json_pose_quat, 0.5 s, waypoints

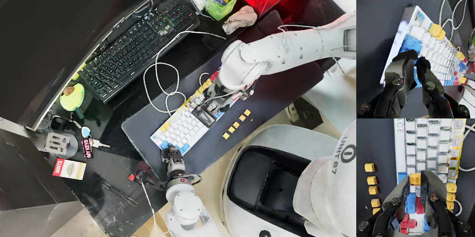R 381 -92 78, 15 42 -90, 94 -34 0, 14. L 443 63 41, 46 -65 -61, 8 -65 76, 0. Camera 379 167 1120, 7 -19 -98, -92 -39 0
{"right": {"position": [0.381, -0.092, 0.078], "rotation": [0.132, -0.796, -0.560, -0.187], "gripper": 0.014}, "left": {"position": [0.443, 0.063, 0.041], "rotation": [0.396, 0.887, 0.135, 0.197], "gripper": 0.000}}

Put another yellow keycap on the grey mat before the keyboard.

{"right": {"position": [0.252, -0.177, 0.056], "rotation": [0.126, -0.802, -0.553, -0.188], "gripper": 0.000}, "left": {"rotation": [0.394, 0.888, 0.135, 0.196]}}
